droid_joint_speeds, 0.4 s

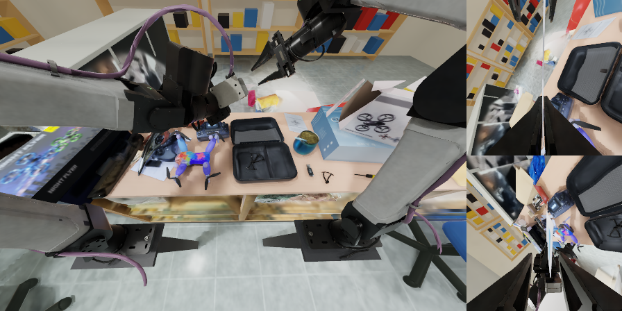R joints 14 112 112 -67 -45 61, 398 -91 274, 10 76 -65, -57 -49 -66, 39. L joints -47 88 55 7 -19 38, 354 15 217, 82 -39 -42, -57 -48 -67, 2. Camera -21 -3 458, 57 -2 -82, -2 -100 1

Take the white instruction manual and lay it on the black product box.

[-0.04, 0.03, 0.13, -0.16, -0.01, -0.08, 0.55, 0.12, -0.29, 0.02, -0.54, -0.24, -0.10, 1.00]
